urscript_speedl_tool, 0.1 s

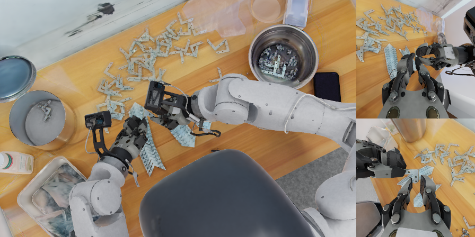R -62 1149 196, -77 63 -5, 16 27 95, 19. L -92 1124 173, 37 52 77, 77 -63 6, 1. Camera 1285, 0 99 16, 100 0 0

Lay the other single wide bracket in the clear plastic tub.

speedl(in_tool([0.002, 0.001, -0.073, 0.00, 0.00, 0.00]), a=5) # right
rq_move(215) # right
speedl(in_tool([0.006, 0.001, -0.001, 0.00, 0.00, 0.00]), a=5) # left
rq_move(255) # left
